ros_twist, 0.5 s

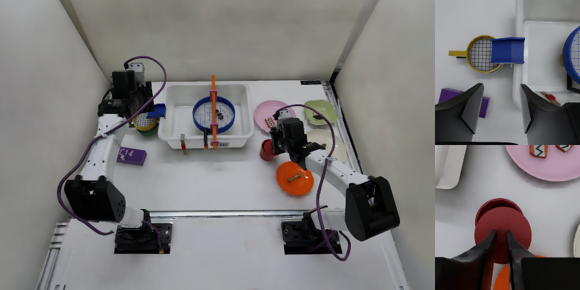R 326 -199 108, 73 18 -66, 26 -97 2, 12. L 399 296 270, 79 2 -61, 4 -100 2, 46. Camera -201 36 959, 52 0 -85, -1 -100 0

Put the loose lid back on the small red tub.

right_twist: {linear: {x: 0.001, y: 0.001, z: -0.020}, angular: {x: 0.01, y: -0.02, z: 0.00}}
right_gripper: {position: 0.000}
left_twist: {linear: {x: 0.000, y: 0.000, z: 0.000}, angular: {x: 0.00, y: 0.00, z: 0.00}}
left_gripper: {position: 0.046}
